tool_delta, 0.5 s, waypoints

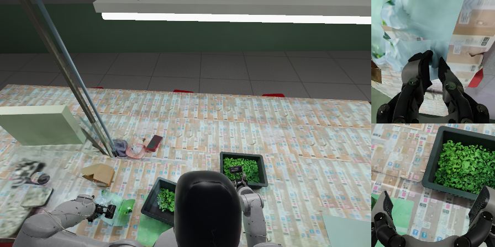R 272 1064 519, -13 56 82, 99 0 16, 121. L -535 1160 335, -10 98 15, -11 14 -98, 8. Camera 1298, -1 74 67, 100 1 0

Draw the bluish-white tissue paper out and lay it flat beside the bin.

L489542559491511498492
